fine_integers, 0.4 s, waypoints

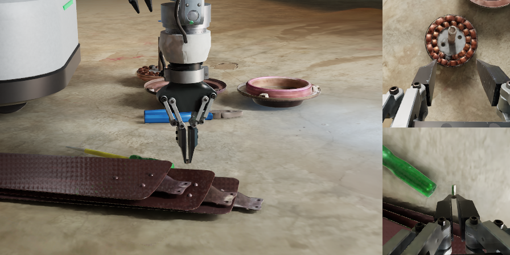R 286 -536 31, 1 0 -100, 99 12 1, 7. L 217 157 196, 30 -30 -90, -70 -71 0, 45. Camera 228 -1454 363, 7 95 -29, 100 -7 0
28588,-53617,3082,20805,23445,170,695,21677,15726,19623,26927,-11088,6046,4542

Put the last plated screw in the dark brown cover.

32943,-46298,7819,21620,22538,477,0,21677,15700,19634,26945,-11076,6035,4617
